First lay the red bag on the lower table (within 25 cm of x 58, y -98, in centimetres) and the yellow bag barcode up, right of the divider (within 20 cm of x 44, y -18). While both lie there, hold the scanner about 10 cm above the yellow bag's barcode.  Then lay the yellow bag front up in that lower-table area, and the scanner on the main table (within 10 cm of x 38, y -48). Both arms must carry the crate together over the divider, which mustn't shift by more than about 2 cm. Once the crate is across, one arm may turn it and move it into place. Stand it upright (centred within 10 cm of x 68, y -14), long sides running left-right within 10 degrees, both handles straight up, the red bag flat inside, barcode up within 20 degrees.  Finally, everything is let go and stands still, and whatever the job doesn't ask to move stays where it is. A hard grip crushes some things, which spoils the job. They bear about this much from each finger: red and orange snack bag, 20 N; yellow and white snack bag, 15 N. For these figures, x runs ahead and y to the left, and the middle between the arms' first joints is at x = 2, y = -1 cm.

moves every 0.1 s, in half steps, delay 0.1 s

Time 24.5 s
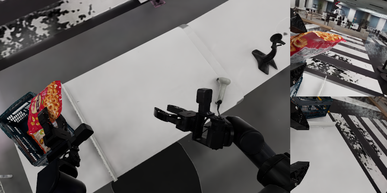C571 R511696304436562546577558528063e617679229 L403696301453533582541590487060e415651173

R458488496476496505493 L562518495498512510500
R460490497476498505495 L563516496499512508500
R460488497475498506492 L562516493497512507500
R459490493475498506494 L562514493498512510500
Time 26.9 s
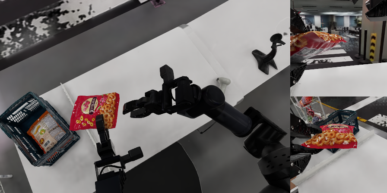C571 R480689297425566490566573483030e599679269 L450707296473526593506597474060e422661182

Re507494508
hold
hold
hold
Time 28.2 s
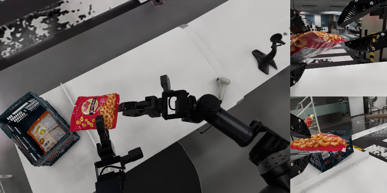C571 R471701303407537500537592485030e602682259 L450708296473527592506596474060e422661182

R486520498499502506500
R488518497499500506500
R495514498
R493510501500500500489
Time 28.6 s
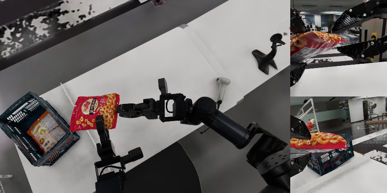C571 R469703302405532501532594485026e601683258 L450708296473527592506596474060e422661182

R488504501500500500489
R485504500500500500492
R488506501
R495504502500500500489
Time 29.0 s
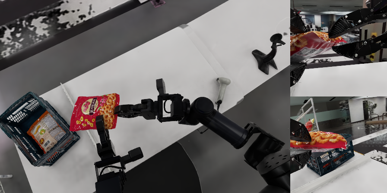C571 R467704302405532501532594485016e599683258 L450708296473527592506596474060e422661182

R498502504500502500490 L500500500500500500504
R499502502500502500494
hold
hold
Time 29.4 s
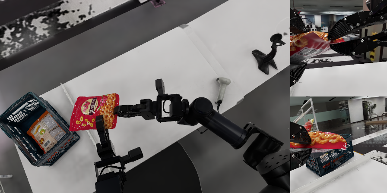C571 R466705302405532501531594485008e598684258 L450708296473527592506596474059e422661182

hold
L502500501500500500518
L502500501500500500518
L500500500500500500514
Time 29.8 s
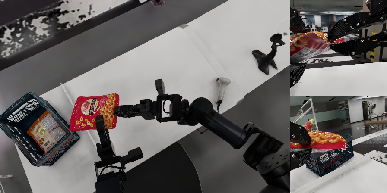C571 R466705302405532501531594485007e598684258 L450708296473527592506596474062e422661182

L498500499498500499505
hold
hold
hold
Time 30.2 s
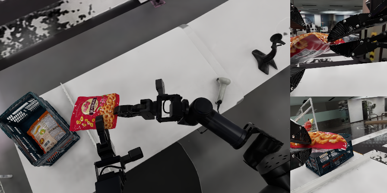C571 R466705302405532501531594485007e598684258 L451708296473527592507596474076e422661182

hold
L500502500500500500518
L500500500500500500518
L500500500500500500514
L500502500500500500506
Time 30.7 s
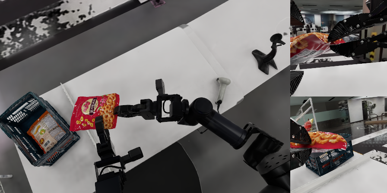C571 R466705302405532501532594485007e598684258 L450708296473527592506596474088e422661182

hold
hold
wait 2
L482500487
L464500473
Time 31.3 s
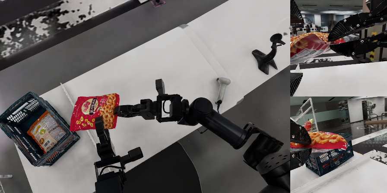C571 R466705302405532501531594485007e599684258 L450708295473527592506596474094e421660181

R524496500 L453500468
R547490499 L457498470
R558490502 L458496477501496492500
R559488500 L462498483502494486500
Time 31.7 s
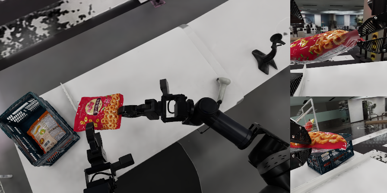C571 R472704302405532501531594484007e603682257 L441708289473528592508596473094e418656172

R559490505 L468494494505492474494
R557490510501498498500 L468494499507488466494
R555490518506492487500 L467490505508488467491
R555492525508486477500 L469492506507488466494
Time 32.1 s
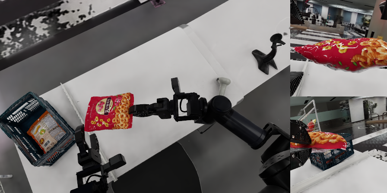C571 R483702302406534499534593485007e612678258 L435709288473531591529593477089e417653164

R551486534510484478500 L464494506507486466492
R548486539510486478500 L466490507508488467494
R549490542511486476500 L464494506507488466491
R548488539511484476500 L463496505507488466494
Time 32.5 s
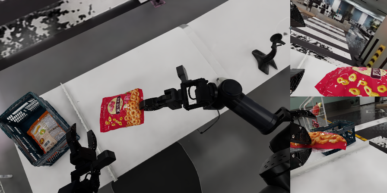C571 R494701307414549491550586495007e617670268 L429708289474534590555582485081e416651160

R548490539509484475500 L464494506507488466491e505498480
R549490537509486475500 L465496504505486465494e506500483
R548490539509486475500 L467498505505486465491
R549490537508484477500 L465496504507488466494
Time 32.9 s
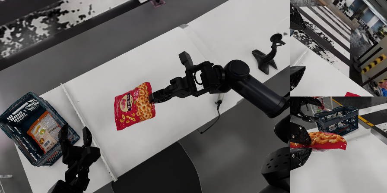C571 R503699313424563485563577505007e618661278 L424708290476537589574567492073e417650157

R548490539508484477500 L466498502507488466492
R550490540509486475500 L466498502506488468494
R548488539511486476500 L470498504506488468491
R549488537509484475500 L471500502505488465494
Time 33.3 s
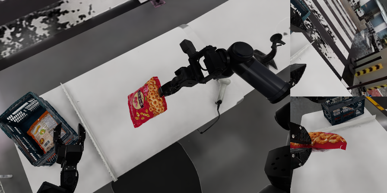C571 R515697320440578480575563519007e616652288 L418707291478540589591542503063e416649155

R548488535508484477500 L473500501505488465491
R549488537508486477500 L471498502507488466494
R550488535511488476500e490448533 L473500501507488466491
R550488535513488475500e493442530 L472502498505488465494
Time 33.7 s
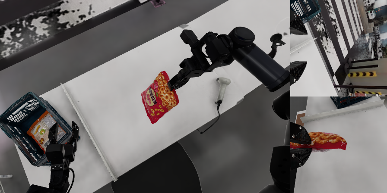C571 R525695326455587478581550530007e612646294 L414707291481541589597519511055e417648154

R552486534516488474500 L476500500505484469493
R551486534516488474500 L474498499505478474500
R551484532516488474500 L482500501505474474495
R551486532518488475500e498456514 L482502501505472474500e515528500
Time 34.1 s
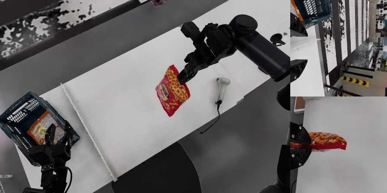C571 R536693332474595484586531542007e610637299 L408707291480542588597495524047e417649154

R550486531517488477500e503444512 L485502500505472474500e518530499
R554484531518488475500 L484500497504472476500
R556484532517490472500 L485498500504472476495
R554484531517488472500 L487498501507472475495
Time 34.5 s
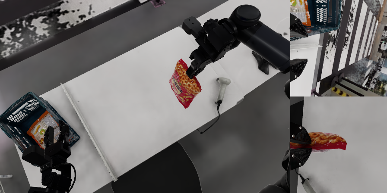C571 R547690338494600495585508552007e610627302 L403708291468545583585474546044e421655154

R555482533519488473500 L489498500506472476494
R556482532518488475500 L490502498504472476500
R554484531518488475500 L492498499505472474500
R553488533519488473500 L488498497505472474500
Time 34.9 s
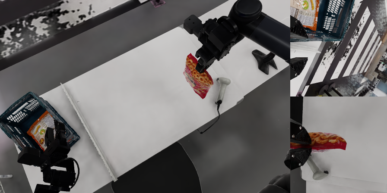C571 R558687344512599507579486559007e610618303 L400709290460549577567458562039e424660156

R553490533518488475500 L490498498506472476495
R551492532515488476500 L490500498506472476495
R550496531514486482500 L492502499507472475494
R549498533515482487500 L488498497507472475500
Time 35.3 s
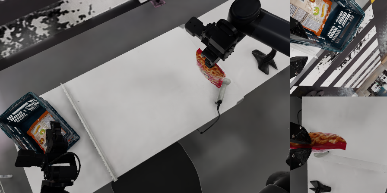C571 R569686351528594520569466563007e610613303 L398709289454555569543446572034e427666158

R549500533515482491500e523492488 L488500497504472476500
R547504532514482493500e525490487 L486500496504472476500
R548502535515482491500 L487498499507472475495
R546504534513484490500 L483496499506470476495e531532529
